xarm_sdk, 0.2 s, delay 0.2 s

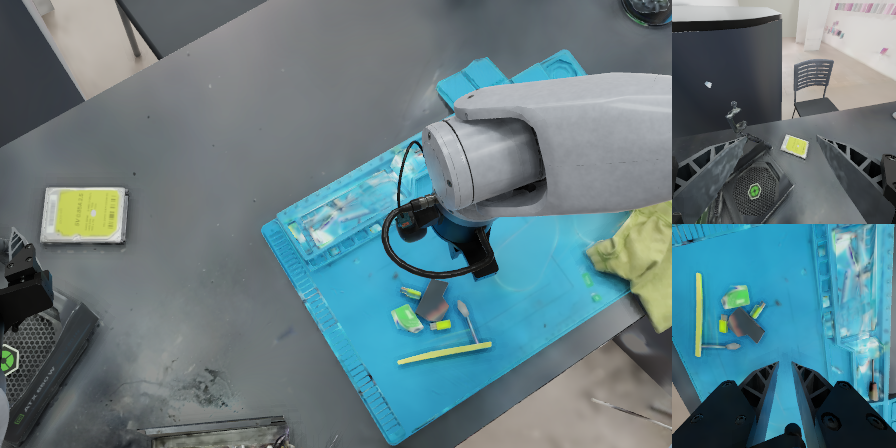R 319 -237 44, 1 -1 -100, 99 -17 1, 14. L 458 193 274, 80 -13 -58, -15 -99 2, 83. Camera 137 16 958, 27 -15 -95, -49 -87 0
right.set_servo_cartesian([319.3, -236.8, 44.0, 179.4, 0.5, 80.4])
right.set_gripper_position(141)
left.set_servo_cartesian([457.9, 193.2, 273.7, 177.8, -54.6, -6.6])
left.set_gripper_position(850)

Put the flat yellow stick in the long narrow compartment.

right.set_servo_cartesian([272.0, -206.1, 41.8, 180.0, 0.0, 77.4])
right.set_gripper_position(136)
left.set_gripper_position(844)
